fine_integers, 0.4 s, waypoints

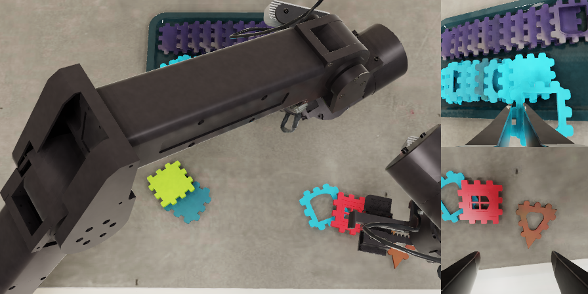R 127 -202 70, 12 6 -99, -18 -98 -8, 64. L 339 -44 63, 50 27 -82, -1 -95 -32, 10. Camera -9 12 701, 37 0 -93, 0 -100 0
12723,-20240,7040,-30533,2806,-1719,6430,33949,-4385,6316,-27316,1399,-7355,953

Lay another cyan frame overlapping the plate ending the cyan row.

12739,-20285,7049,-30533,2806,-1719,6452,34441,-4623,6217,-27404,1378,-7326,0
